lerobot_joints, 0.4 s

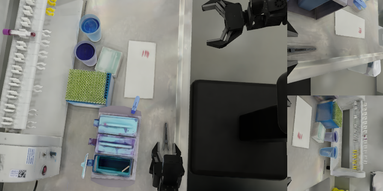R joints 71 -7 -6 -149 -8 2 5, 255 -229 132, 96 13 -25, 13 -99 -1, 107. L joints 115 108 83 -116 39 7 -36, 336 141 55, 0 -75 -66, -100 1 -2, 41. Camera 405 140 879, 1 -19 -98, -100 -6 0
{"right_j1.pos": 70.6, "right_j2.pos": -7.3, "right_j3.pos": -5.7, "right_j4.pos": -149.2, "right_j5.pos": -8.0, "right_j6.pos": 1.7, "right_j7.pos": 4.6, "right_grip.pos": 100, "left_j1.pos": 115.3, "left_j2.pos": 107.7, "left_j3.pos": 82.5, "left_j4.pos": -116.2, "left_j5.pos": 39.2, "left_j6.pos": 7.2, "left_j7.pos": -35.6, "left_grip.pos": 39}

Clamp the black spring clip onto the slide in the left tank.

{"right_j1.pos": 70.6, "right_j2.pos": -7.3, "right_j3.pos": -5.7, "right_j4.pos": -149.2, "right_j5.pos": -8.0, "right_j6.pos": 1.7, "right_j7.pos": 4.6, "right_grip.pos": 100, "left_j1.pos": 123.3, "left_j2.pos": 109.2, "left_j3.pos": 81.3, "left_j4.pos": -101.6, "left_j5.pos": 42.7, "left_j6.pos": -16.4, "left_j7.pos": -38.9, "left_grip.pos": 40}
